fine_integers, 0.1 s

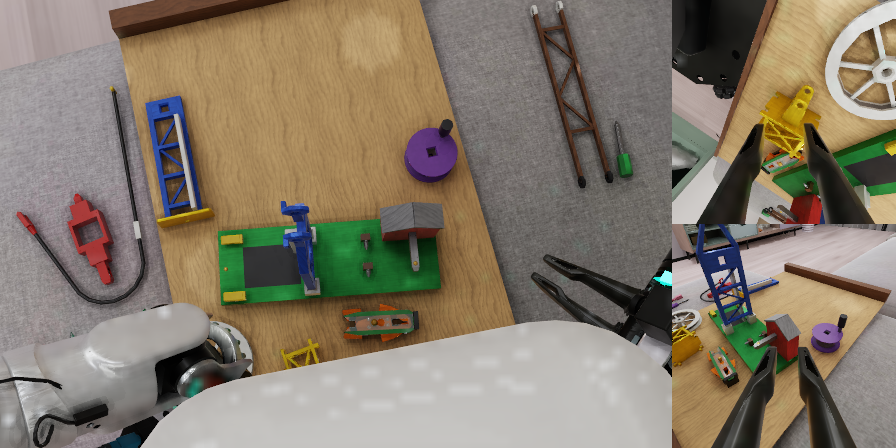R 207 -184 152, 71 66 -25, 68 -74 0, 14. L 161 94 89, -23 -31 -92, 79 49 -36, 26. Camera 163 17 781, 19 -4 -98, -20 -98 0
20734,-18389,15242,-20302,-7929,-15803,1364,16065,9368,8932,-14321,-26645,6022,2566

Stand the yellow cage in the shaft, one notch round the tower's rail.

20738,-18374,15212,-20301,-7920,-15795,1331,16089,9002,8643,-15752,-26433,5239,2594
